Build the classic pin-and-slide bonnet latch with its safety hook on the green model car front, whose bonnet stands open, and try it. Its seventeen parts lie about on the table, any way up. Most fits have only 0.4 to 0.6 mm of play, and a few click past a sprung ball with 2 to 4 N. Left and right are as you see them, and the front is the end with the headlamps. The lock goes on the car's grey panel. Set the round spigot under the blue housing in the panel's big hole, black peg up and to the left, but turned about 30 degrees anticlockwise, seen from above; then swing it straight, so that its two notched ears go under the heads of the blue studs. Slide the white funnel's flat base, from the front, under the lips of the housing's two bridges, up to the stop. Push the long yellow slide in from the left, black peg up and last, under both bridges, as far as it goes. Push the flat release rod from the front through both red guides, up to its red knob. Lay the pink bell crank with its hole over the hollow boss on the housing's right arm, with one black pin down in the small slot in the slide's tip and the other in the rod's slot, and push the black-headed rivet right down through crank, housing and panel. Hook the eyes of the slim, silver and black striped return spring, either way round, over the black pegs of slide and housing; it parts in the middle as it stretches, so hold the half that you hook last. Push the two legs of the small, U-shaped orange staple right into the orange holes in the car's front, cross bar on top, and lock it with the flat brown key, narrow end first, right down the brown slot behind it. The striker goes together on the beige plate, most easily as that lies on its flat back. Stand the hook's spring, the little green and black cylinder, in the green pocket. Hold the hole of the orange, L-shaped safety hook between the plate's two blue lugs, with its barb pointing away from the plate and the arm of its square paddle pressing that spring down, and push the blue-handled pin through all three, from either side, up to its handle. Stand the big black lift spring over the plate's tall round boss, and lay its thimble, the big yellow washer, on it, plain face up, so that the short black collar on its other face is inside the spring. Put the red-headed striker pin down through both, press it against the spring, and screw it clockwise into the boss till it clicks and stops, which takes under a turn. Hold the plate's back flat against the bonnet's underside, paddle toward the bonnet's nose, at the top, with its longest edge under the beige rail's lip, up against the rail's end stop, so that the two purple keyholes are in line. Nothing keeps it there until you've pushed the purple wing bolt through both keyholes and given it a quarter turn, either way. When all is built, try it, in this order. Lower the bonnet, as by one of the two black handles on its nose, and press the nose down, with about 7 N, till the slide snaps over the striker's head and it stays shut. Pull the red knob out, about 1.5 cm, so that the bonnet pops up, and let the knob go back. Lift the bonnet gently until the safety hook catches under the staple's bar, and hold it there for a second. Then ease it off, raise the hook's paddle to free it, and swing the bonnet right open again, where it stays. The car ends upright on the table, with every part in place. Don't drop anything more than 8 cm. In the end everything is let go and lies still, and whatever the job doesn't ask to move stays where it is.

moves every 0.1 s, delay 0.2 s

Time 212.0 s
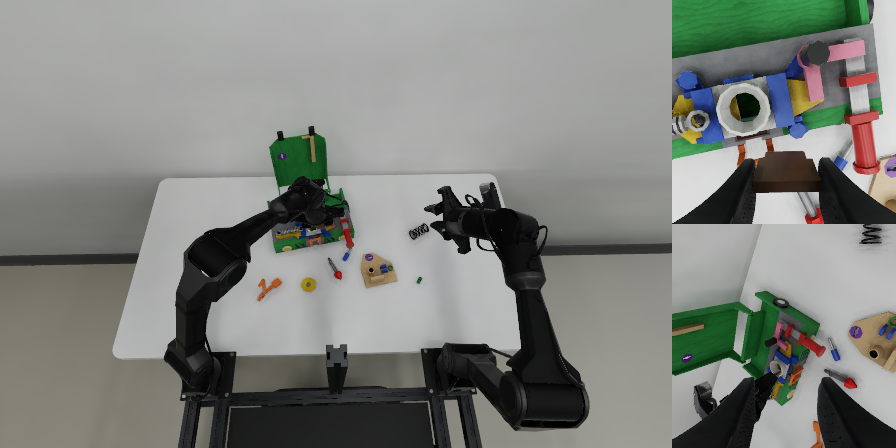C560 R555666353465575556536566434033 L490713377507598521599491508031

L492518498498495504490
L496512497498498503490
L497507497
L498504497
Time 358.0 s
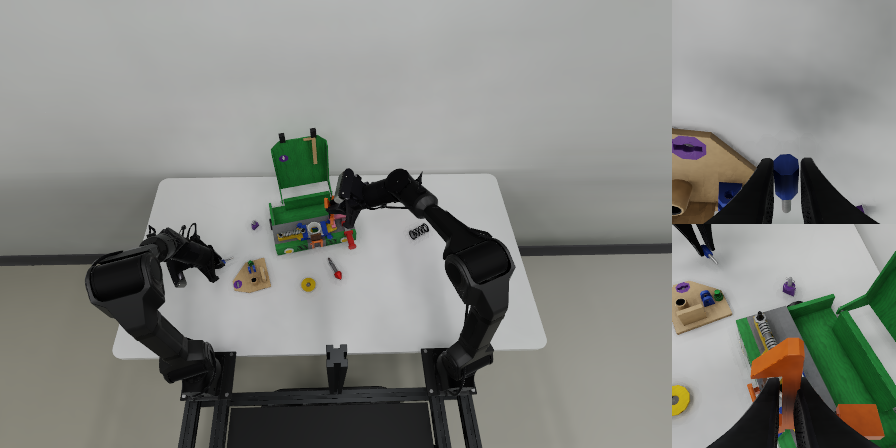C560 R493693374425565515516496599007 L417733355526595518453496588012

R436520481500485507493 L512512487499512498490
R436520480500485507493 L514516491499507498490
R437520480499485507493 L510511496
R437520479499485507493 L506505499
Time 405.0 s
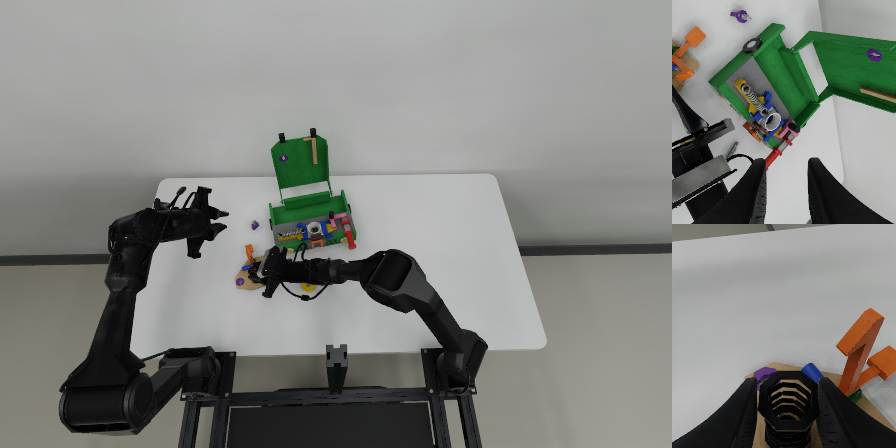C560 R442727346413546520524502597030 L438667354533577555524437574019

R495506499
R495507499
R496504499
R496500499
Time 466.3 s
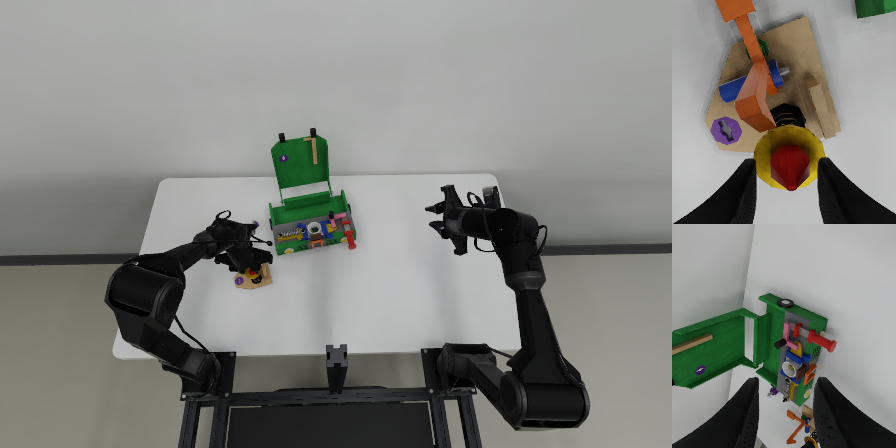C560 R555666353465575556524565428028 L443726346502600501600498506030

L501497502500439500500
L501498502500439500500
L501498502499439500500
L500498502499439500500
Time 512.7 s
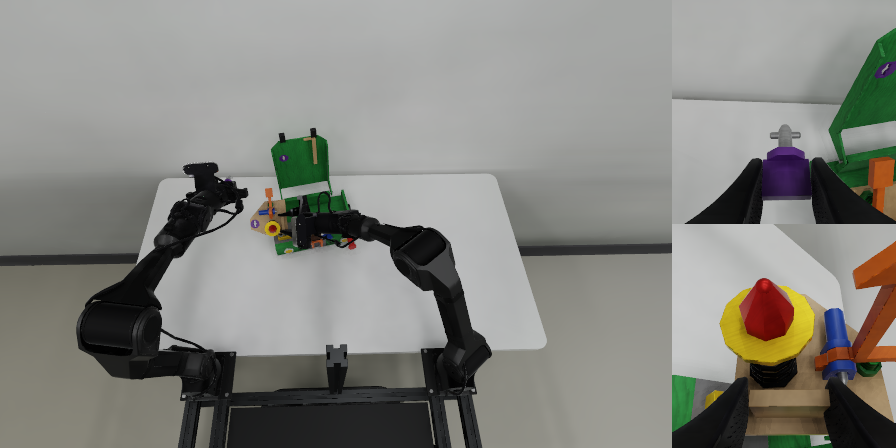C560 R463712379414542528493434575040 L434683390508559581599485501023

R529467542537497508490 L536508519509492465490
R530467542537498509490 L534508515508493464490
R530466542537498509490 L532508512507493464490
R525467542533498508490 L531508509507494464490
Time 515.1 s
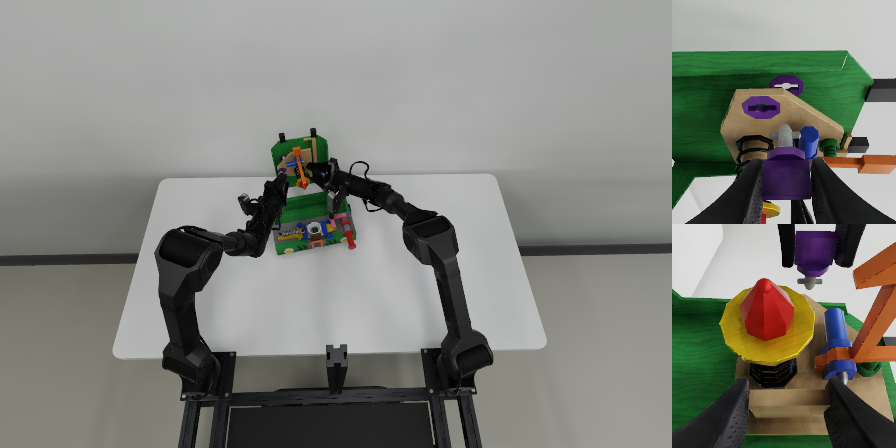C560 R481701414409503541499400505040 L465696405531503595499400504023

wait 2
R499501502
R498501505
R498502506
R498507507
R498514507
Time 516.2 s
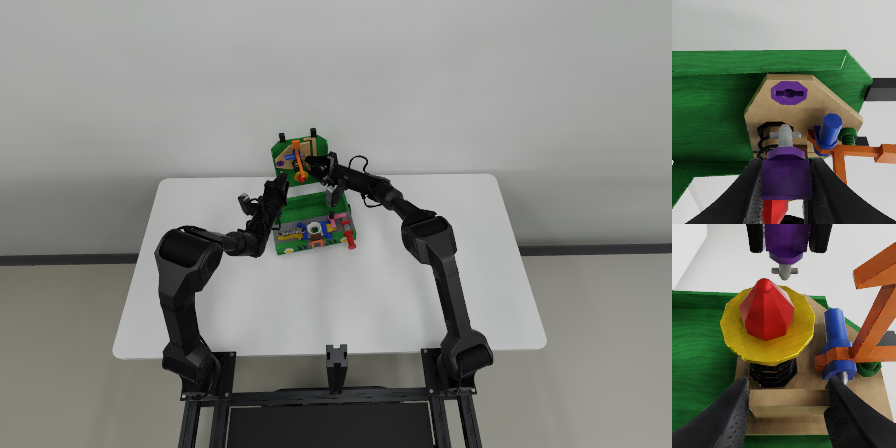C560 R480697417409499540502400503040 L465696405531503595499400504023

R500514502498501497490
R500514502498501497490
R501514502498501497490
R500512501
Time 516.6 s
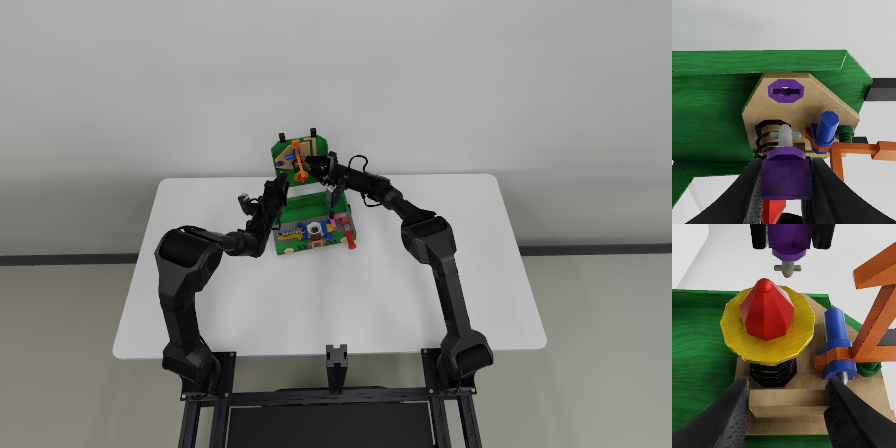C560 R480697418409500540502400504040 L465696405531503595499400504023

R500508500
R500504500
hold
hold
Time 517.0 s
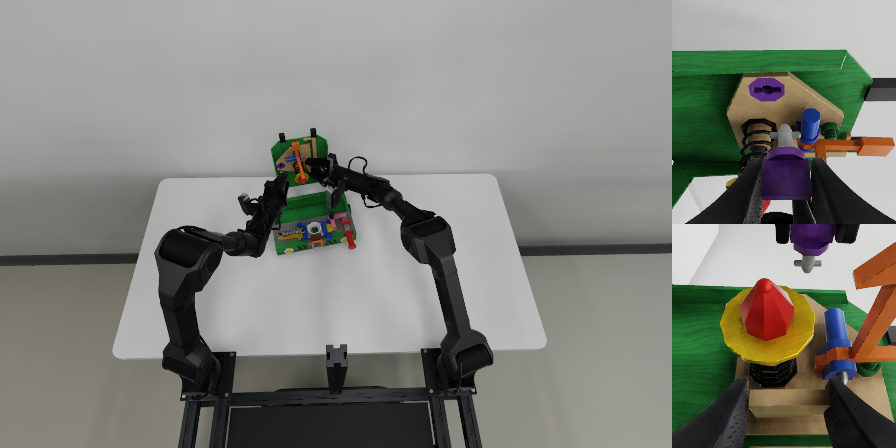C560 R480700418409503541499400505040 L465696405531503595499400504023

hold
R500501503
R500502506
R503500506
R506498505
R508495504501504501490
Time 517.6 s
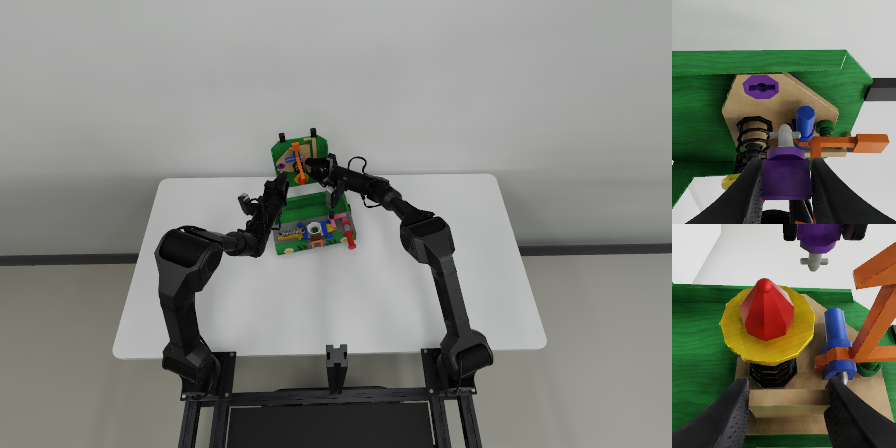C560 R480701419409503541499400506040 L465696405531503595499400504023

R509493504501507501490
R508490504501507501490
R505485503501505501490
R502482502501503502490
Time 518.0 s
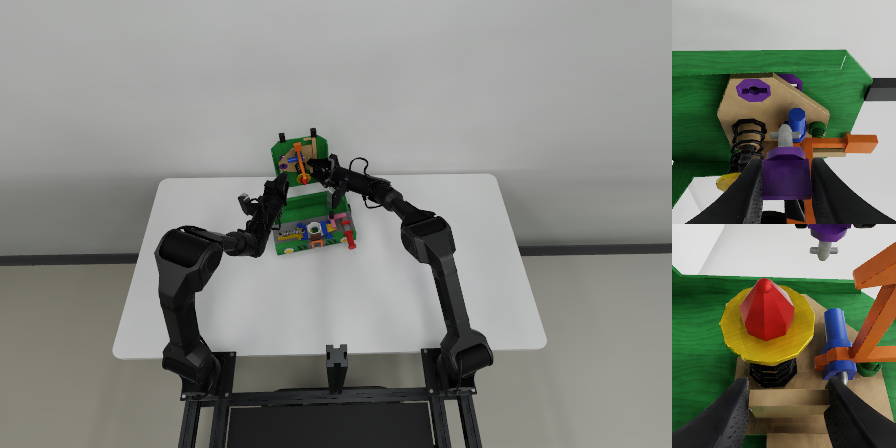C560 R481703420410504544498400506040 L465696405531503595499400504023

R502479502501502502490
R503477502501502503490
R502474502501502503490
R502475502501502503490
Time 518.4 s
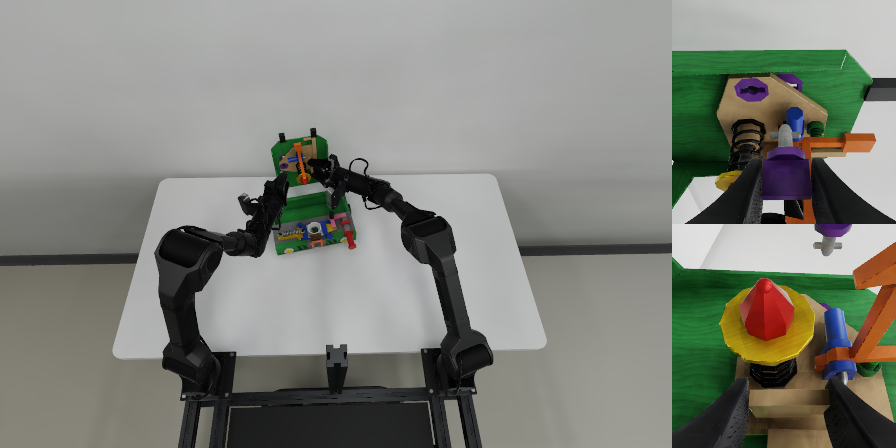C560 R482703420411505545497400506040 L465696405531503595499400504023

R503475502501502503490
R503475502501502504490
R503479502501501503490
R503484502501501503490
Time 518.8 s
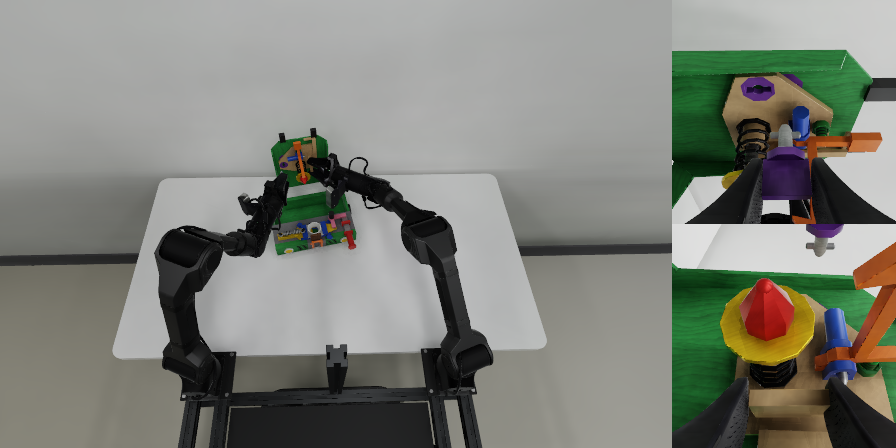C560 R481701420411505546497400506040 L465696405531503595499400504023

R503486502
R503487501
R503488501
R502494501
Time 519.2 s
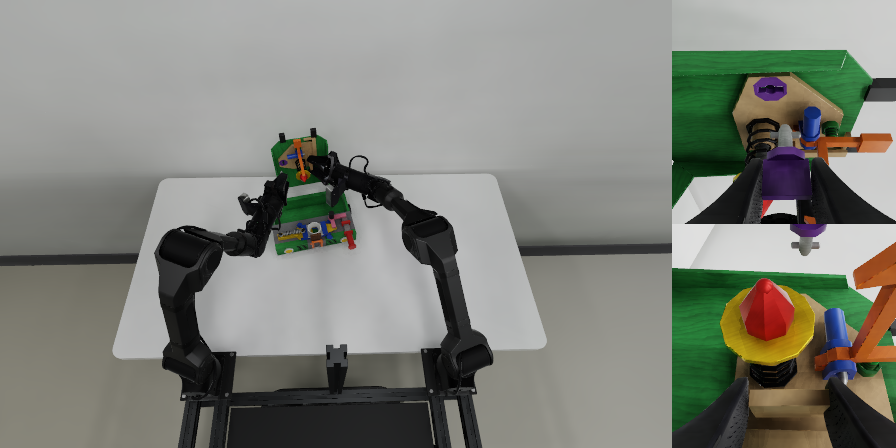C560 R481699420411504546498400505040 L465696405531503595499400504023

R502498501
R502498501
R501498501
R501498501
R501498501
R501498501
R501499501
hold
R501499501
hold
R503499501
R504499501500500501490
R504499501
R504499501
R504499502
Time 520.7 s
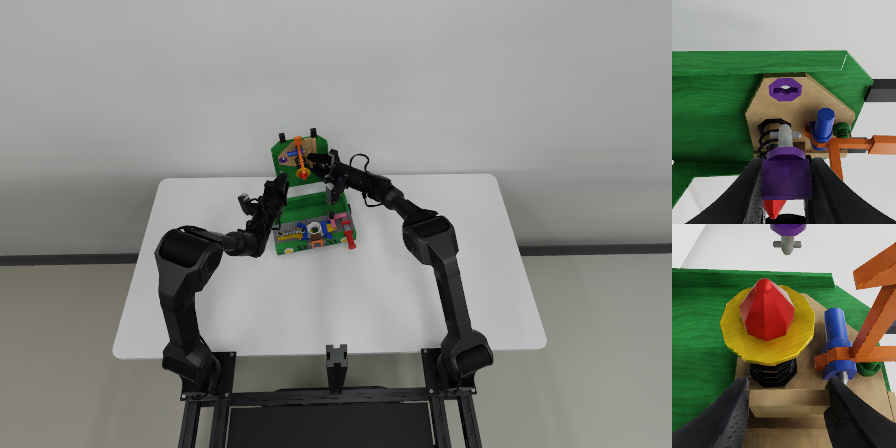C560 R482697420412503547499400505040 L465696405531503595499400504023

R504499502
R504499502
R504499502
R503499502
R503499502
R503499502
R503499501
R502499501
R502499501
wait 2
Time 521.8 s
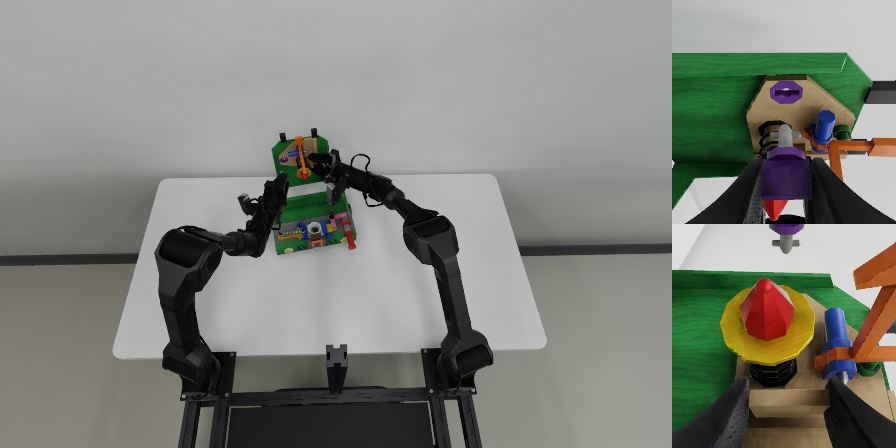C560 R482697420411502546500400505040 L465696405531503595499400504023

R502500501
R503500501
R503499501
R502499501
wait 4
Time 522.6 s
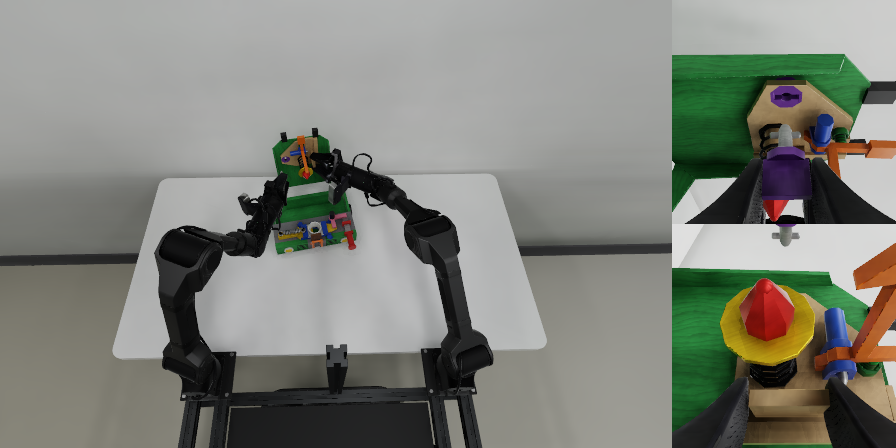C560 R483697420412502547500400506040 L465696405531503595499400504023

hold
L501500506
L503500513500502500490
L504501517
L504505516498503500490
L504508513498503500490
L503508508
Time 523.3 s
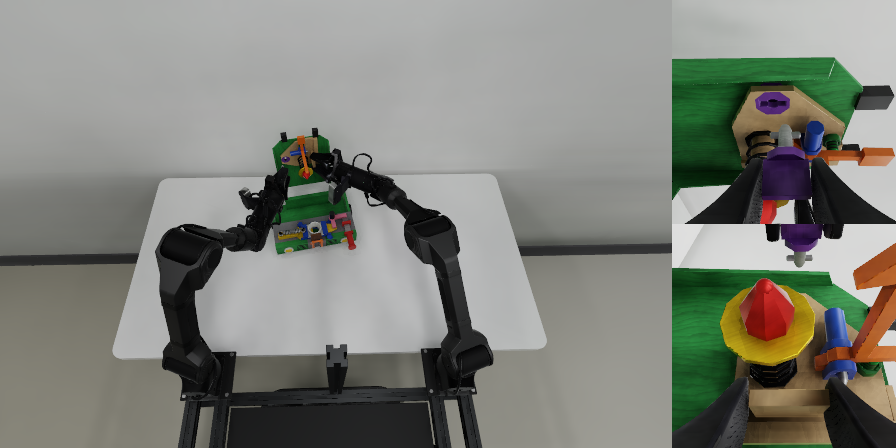C560 R483697420412502547500400506040 L466694409533501595498400502023

L503507506
L502507507
L502506508
L502506509498501501490
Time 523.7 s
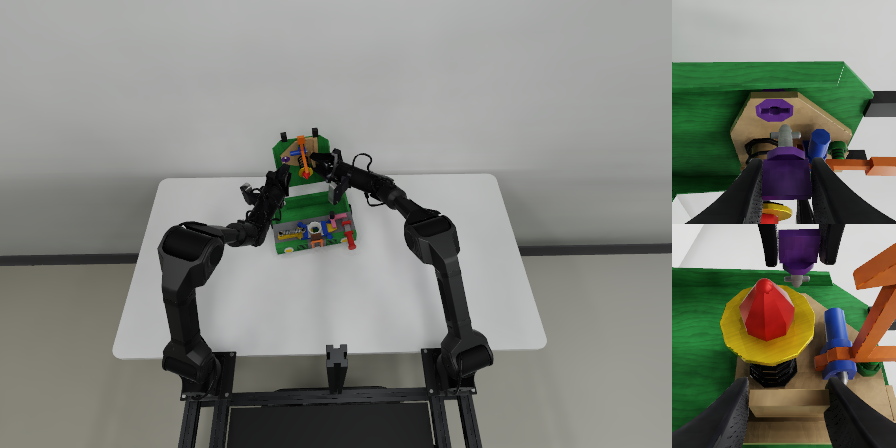C560 R483697420412502547500400506040 L467694412534501594498400502023

L502506508
L502507505
L501507502
L501507501
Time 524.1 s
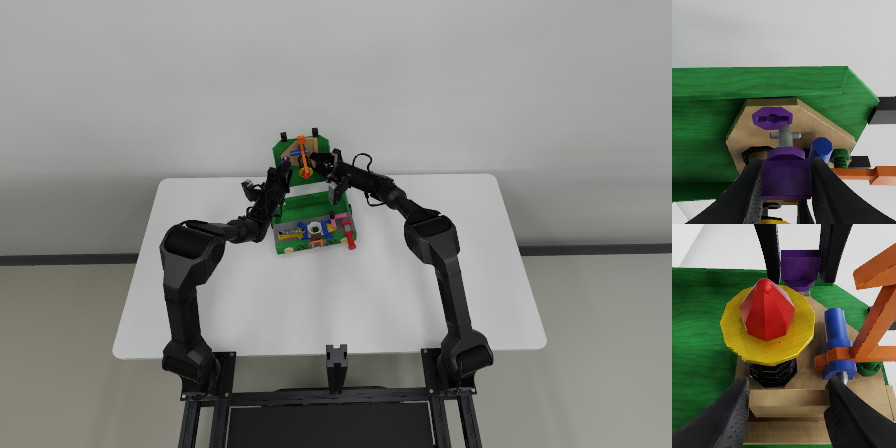C560 R483697420412503547500400506040 L467694414535501594498400502023

L501507500
L501506500
L500506500
L500505500
L500503500
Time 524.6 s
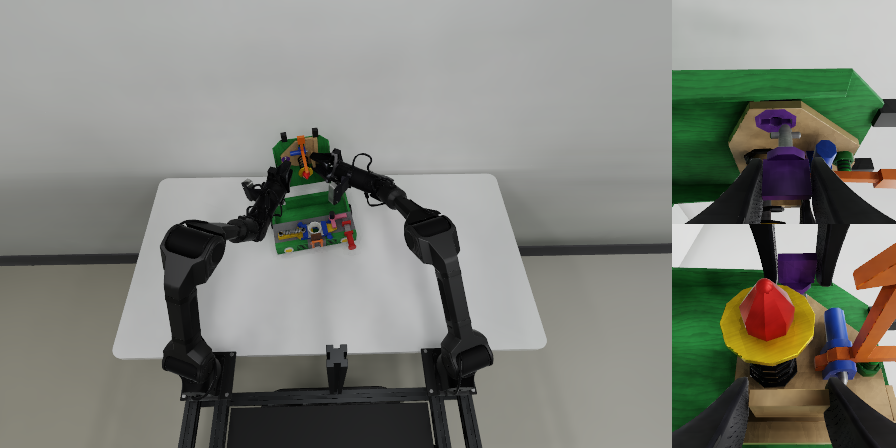C560 R483697420412503547500400506040 L467695415535502594499400503023

hold
hold
hold
hold
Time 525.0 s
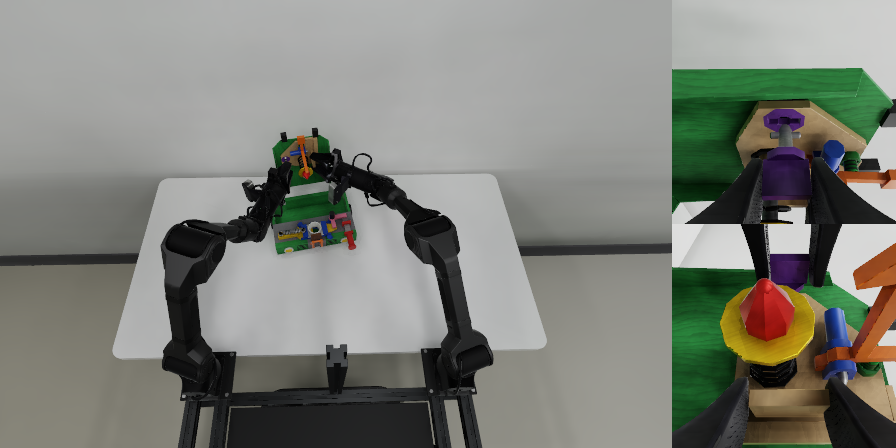C560 R483697420412503547500400506040 L467696415535503594499400504023

hold
L500501500
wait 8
L500499501
L500499502
L500500503
L500500503
L500500503
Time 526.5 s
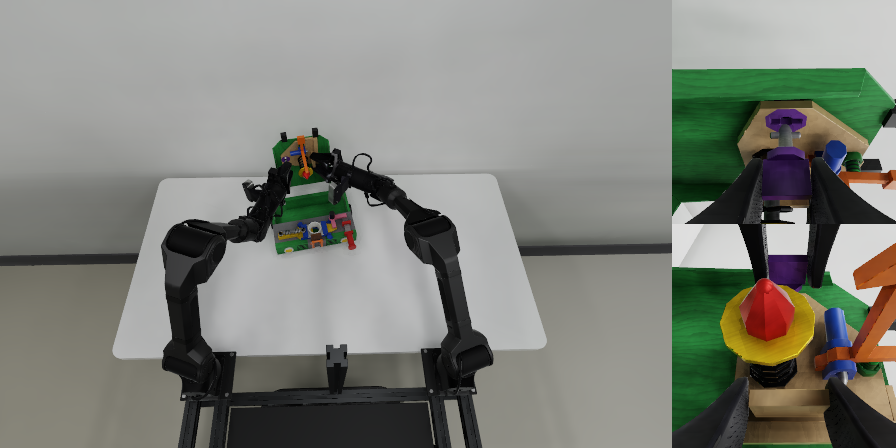C560 R483697420412503547500400505040 L467696415535503594499400504023

L500500503
L499501504
L499501504
L499501504500501500490
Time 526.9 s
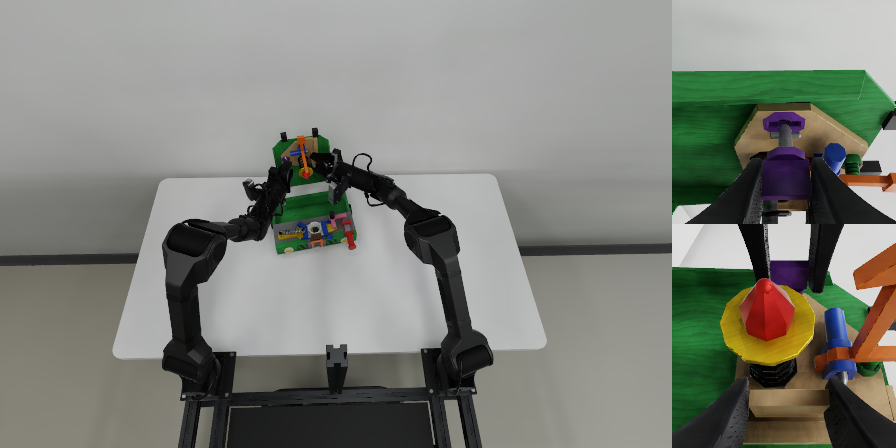C560 R483697420412503547500400505040 L468696416535503594499400503023

L499500505
L500500503
hold
hold
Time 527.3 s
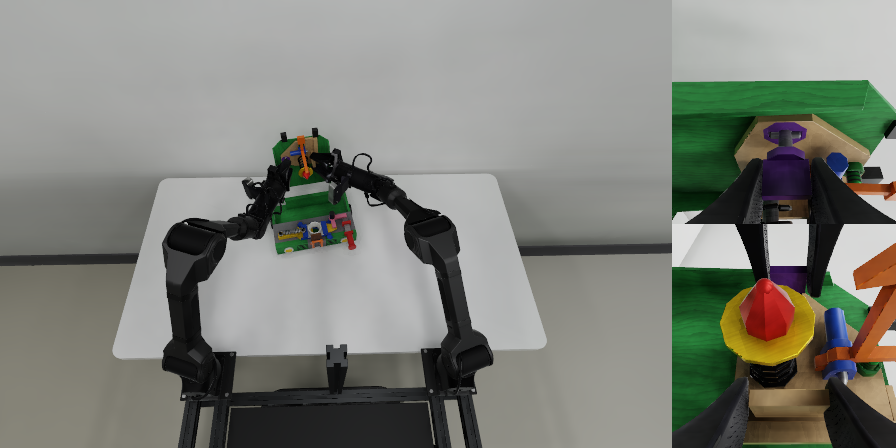C560 R483697420412503547500400505040 L467696417536502593499400503023

hold
L499500504500499500490
L498500507
L499500506500498500490
L498500506
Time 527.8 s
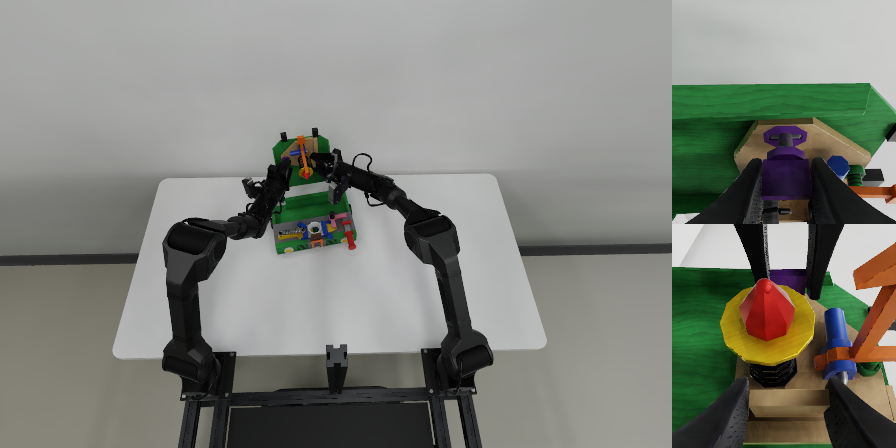C560 R483697420412503547500400505040 L467696418536502593499400503023

L497500508499497500490
L497500507
L498500505
L498500502
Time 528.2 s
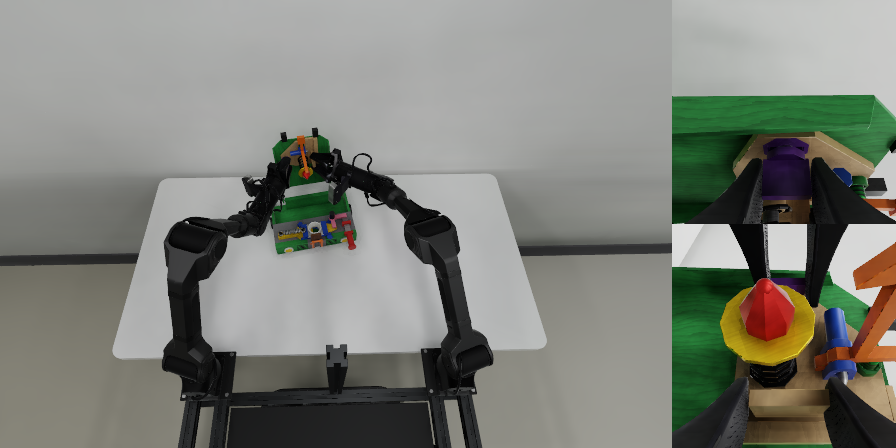C560 R483697420412503547500400505040 L466696420535503594498400503023

L498500501
L499500501
L498500501
L499500501
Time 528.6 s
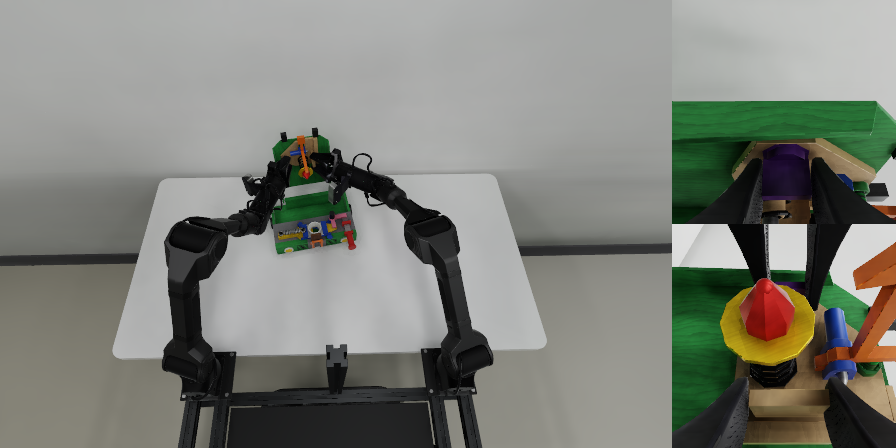C560 R483697420412503547500400505040 L466696421534503594498400504023

L499500501
hold
hold
hold
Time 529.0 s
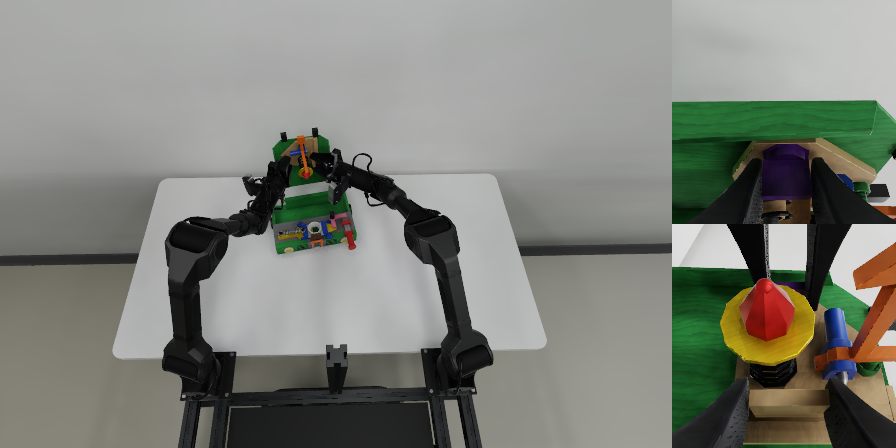C560 R483697420412503547500400505040 L466696421533503594499400504023

L500500501500500500508
hold
hold
hold
hold
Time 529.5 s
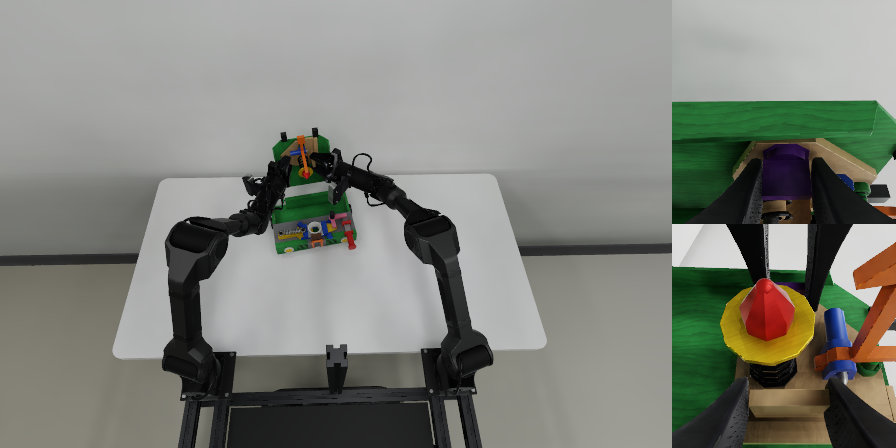C560 R483697421412503547500400505040 L466696421533503594499400504024

L500500500501497494500
L500499500502494488500
L498499500502491484500
L498498500502490482500
L497499500501489482500
L496499500500487483500
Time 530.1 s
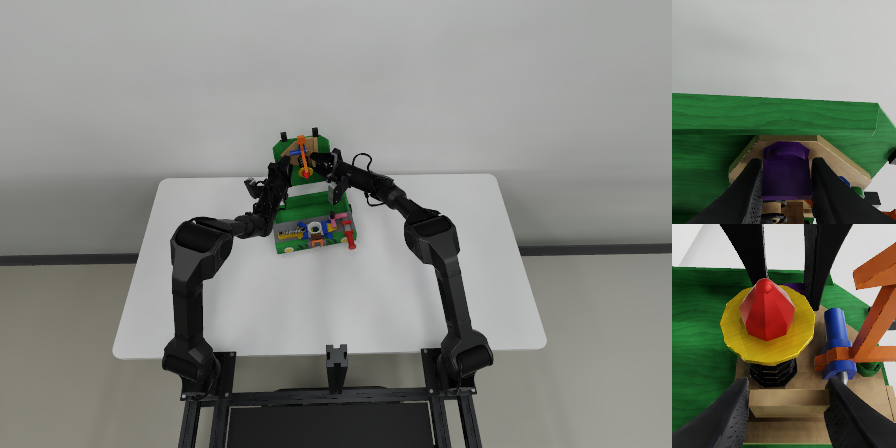C560 R483697421412503547500400505040 L467696421527499596489401502024

L496499500500486483500
L496500500499485483500
L496500499498486483500
L496500499498486484500
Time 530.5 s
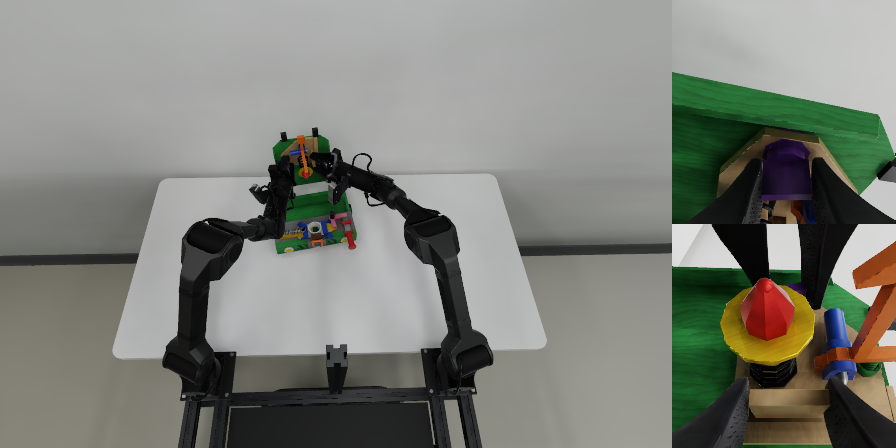C560 R483697421412503547500400505040 L466696421512495599472404499024

L496501499497486484500
L496501499497486483500
L496501499498491488500
L497501499499495494500
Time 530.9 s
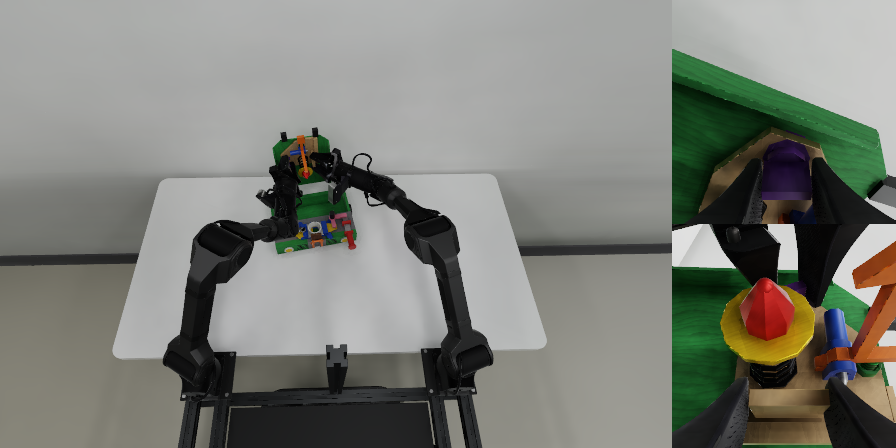C560 R483697421412503547500400505040 L466696421495497600457410496024

L498501498500499498514
L498501498500500498508
L498500499
hold
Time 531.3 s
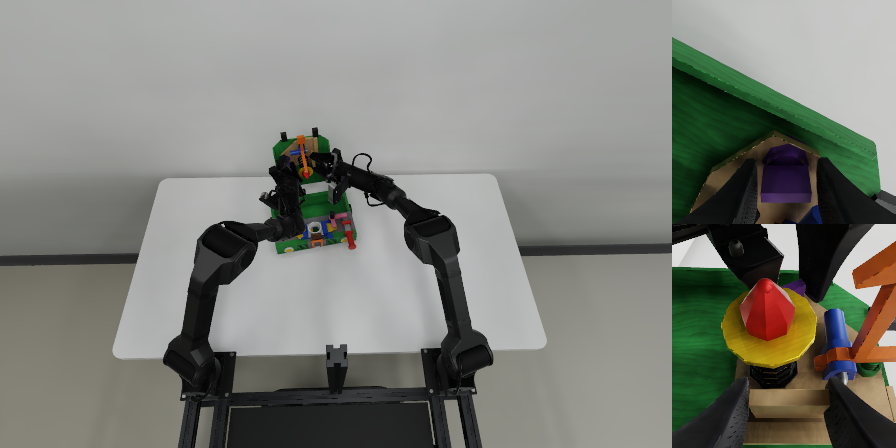C560 R483697421412503547500400505040 L465696421489499599450413494032

hold
hold
hold
L501499494
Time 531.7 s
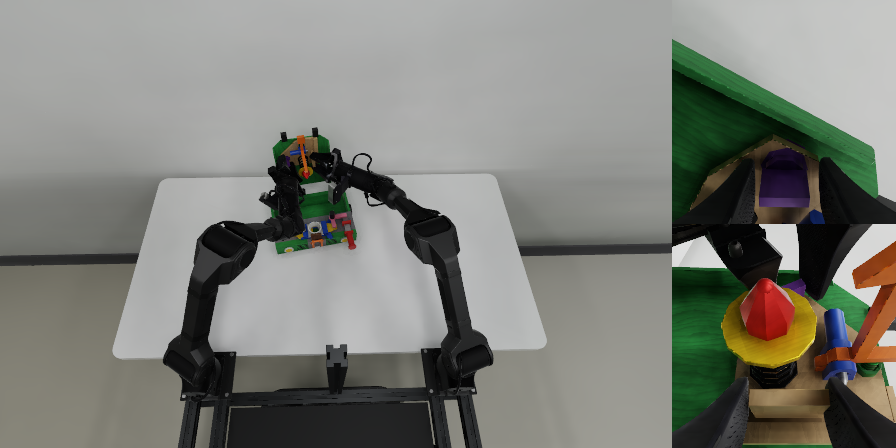C560 R483697421412503547500400505040 L464696421488500599449414494032

L501499489
L502497483
L504495478
L507490484499504505500
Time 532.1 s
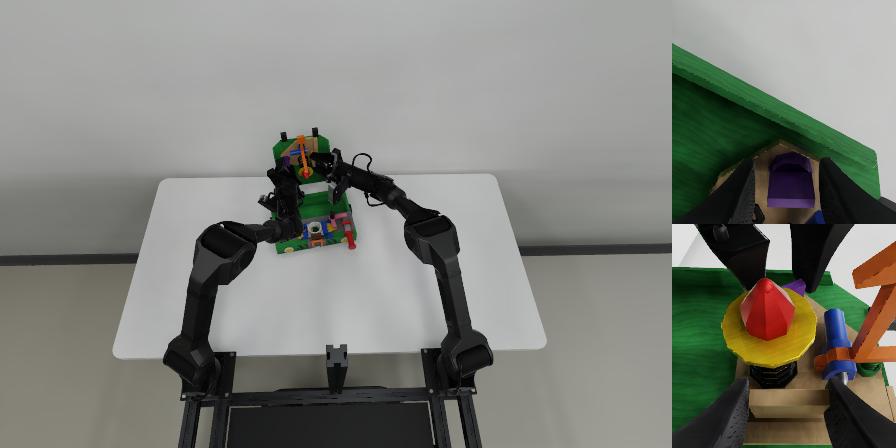C560 R483697421412503547500400505040 L464698419489501599450414495032

L508486491496508510500
L508481499493514519500
L509480504490518526500
L506483504489520530500
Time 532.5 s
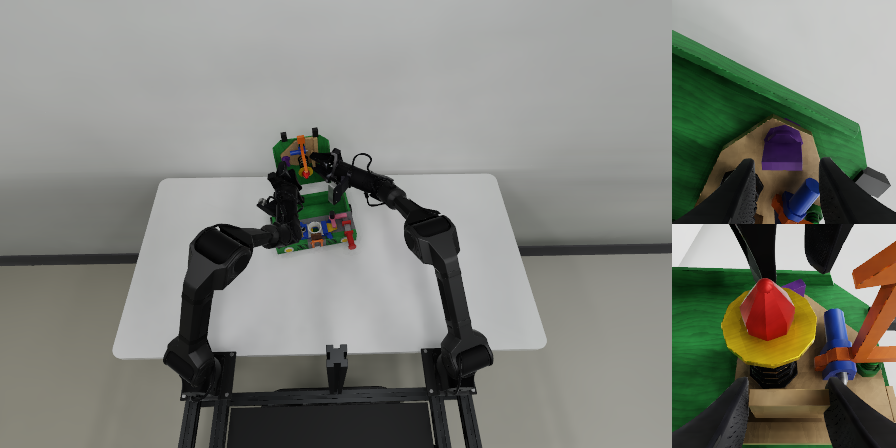C560 R483697421412503547500400505040 L466695415494503600454411500032

L505485501490520532500
L505490498491520533494
L504493496491520534494
L504496496491520534495
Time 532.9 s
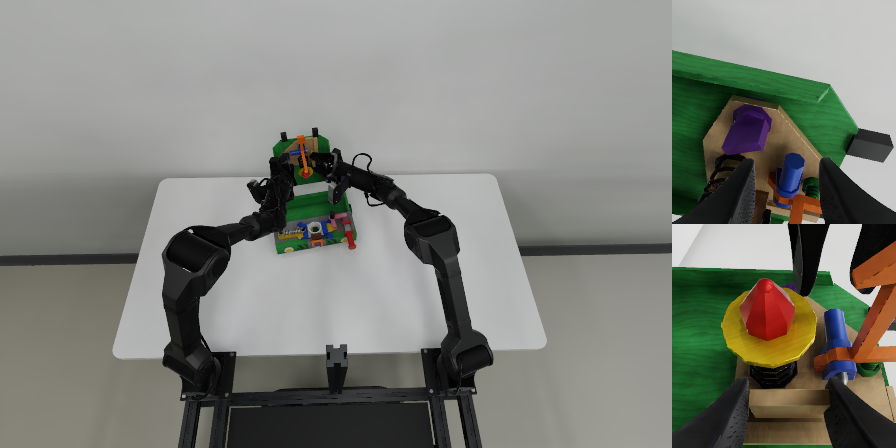C560 R483697421412503547500400505040 L467689416513516598485403518030

L504495497492520533500
L503496498493520533500
L502498498493520532500
L500501498492520532495
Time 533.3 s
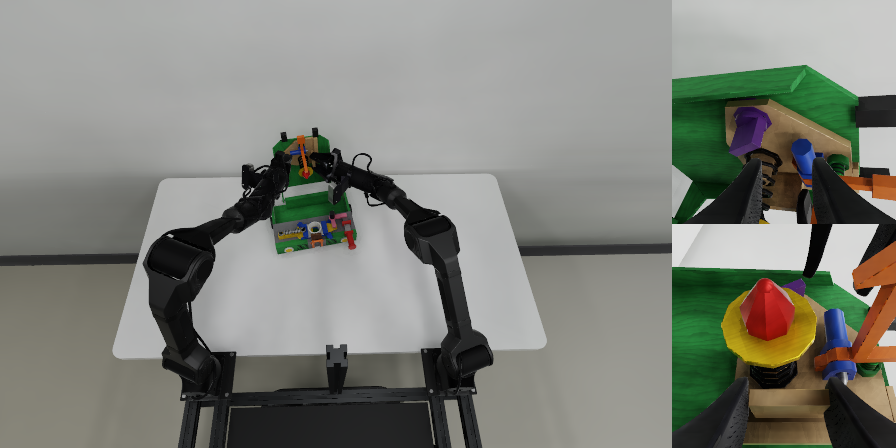C560 R483697421412503547500400505040 L468689415526534590525407528024

L498502498492520532495
L493502497492519532500
L490503496492518531500
L490507500493514525500
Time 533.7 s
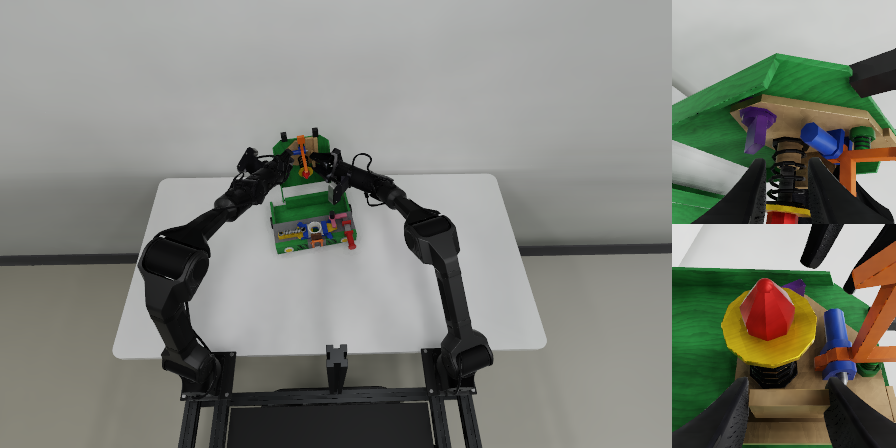C560 R483697421412503547500400505040 L468690414530553579561425526020

L492511504494511520500
L496509504496507512500
L499506503498504506500
L500501502499502503500
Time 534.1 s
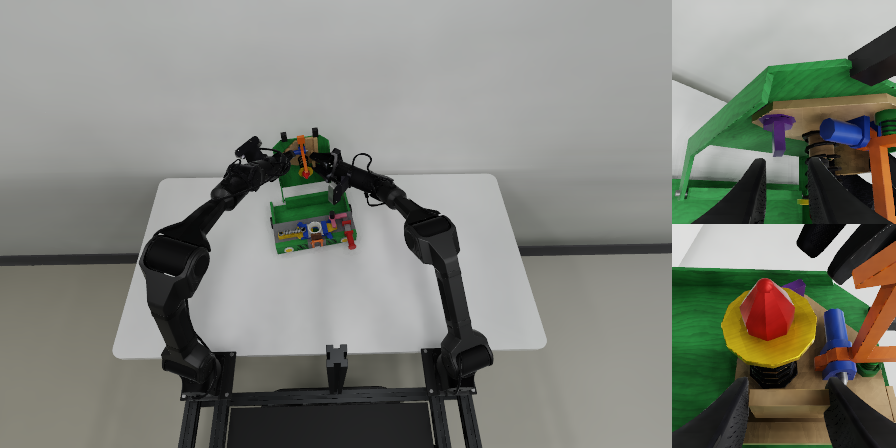C560 R483697421412503547500400505040 L465691414527566570581446520020

L501499502
L501499502
L501499502
L501499502
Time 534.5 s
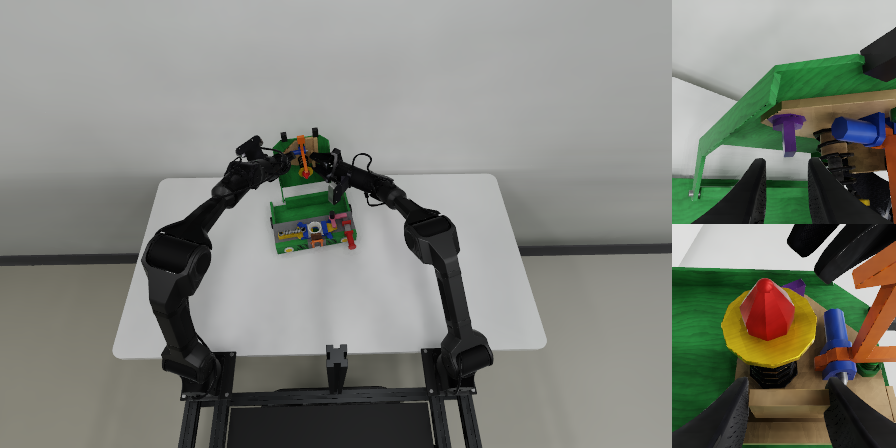C560 R483697421412503547500400505040 L465693414526568569584449519020

hold
hold
hold
hold
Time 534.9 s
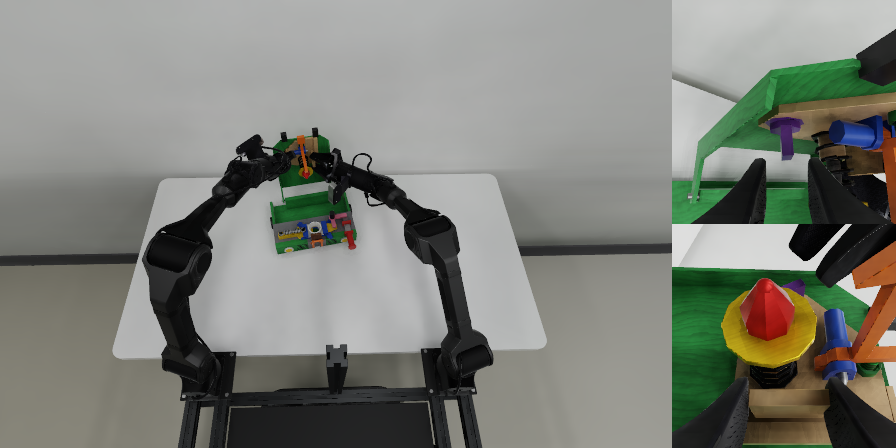C560 R483697421412503547500400505040 L465692414526568569584449519020

L501503503500500501500
L502506506499501503500
L503508508498501504500
L503508508497501504500
L503506504498500502500
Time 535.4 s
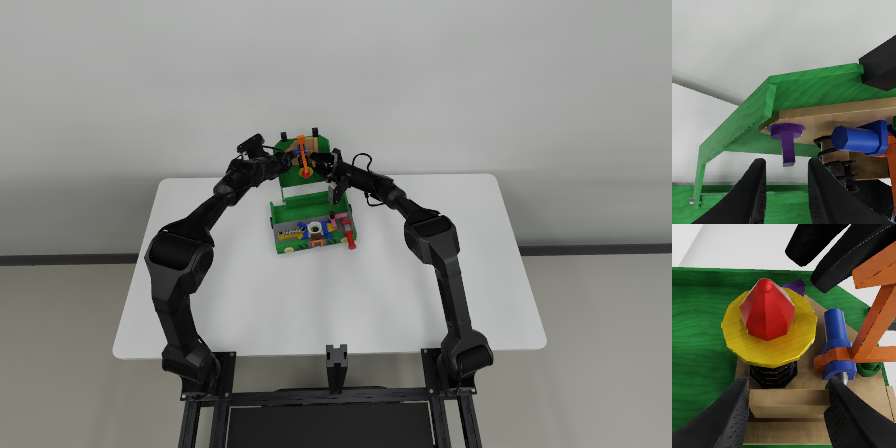C560 R483697421412503547500400505040 L465693416524569568586451518020

L504505503498500502500
L505505503498500502500
L505504504
L505503502
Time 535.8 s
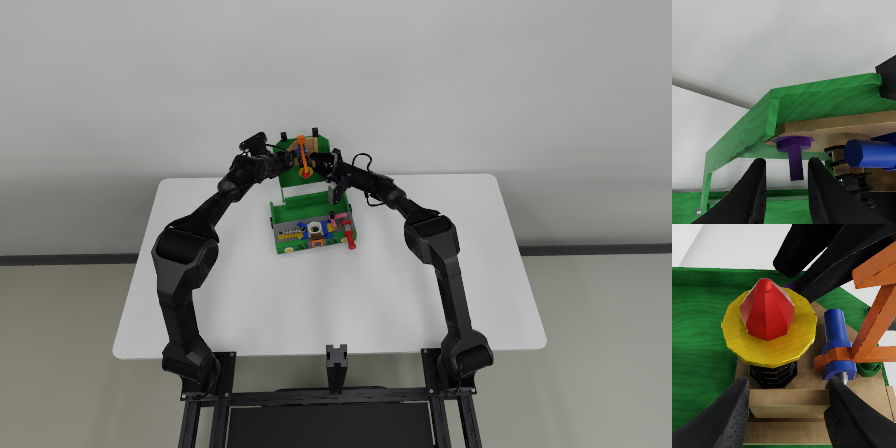C560 R483697421412503547500400505040 L465696418522571567588456518020

L504501500
L504500499499500500487
L504500499499500499487
L503500498499500499495
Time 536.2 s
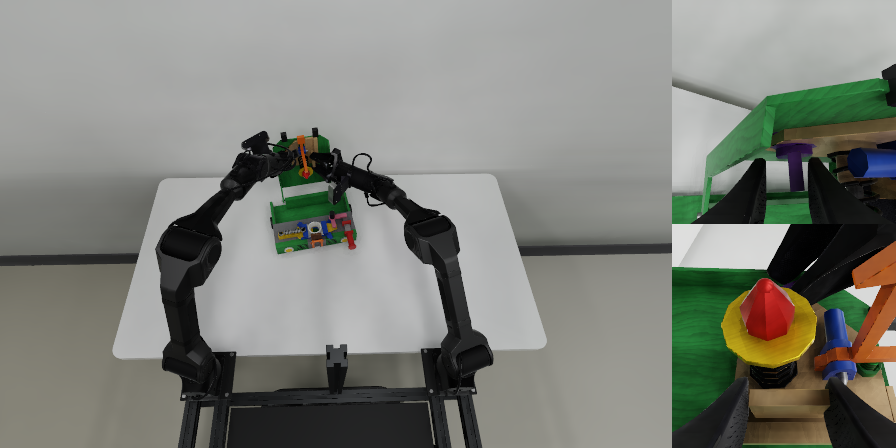C560 R483697421412503547500400505040 L465697419521572566589457518016

L500502498
L500502498
L500501498
L500501498504497495500
L500501499508495490500
L500500499512493486500
